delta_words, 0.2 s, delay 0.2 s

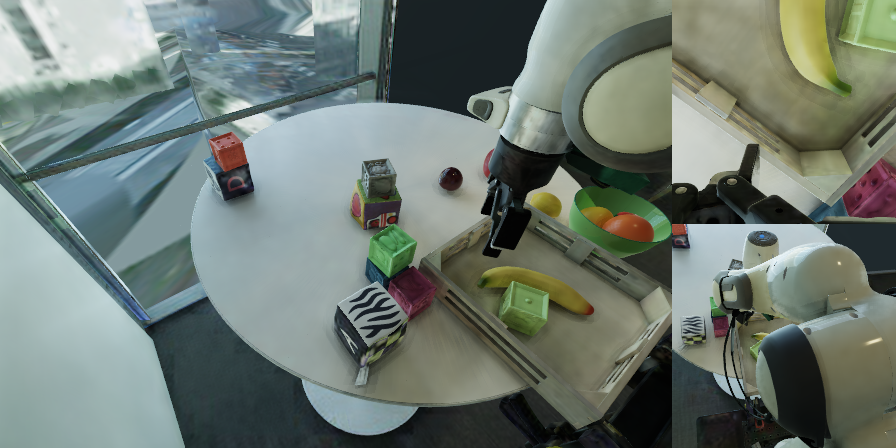R 234 376 337, -1 100 -3, -28 -3 -96, 88. Camera 505, -1 72 69, 100 1 0

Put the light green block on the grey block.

R right 49 down 20 near 55 tipaway 2 cw 7
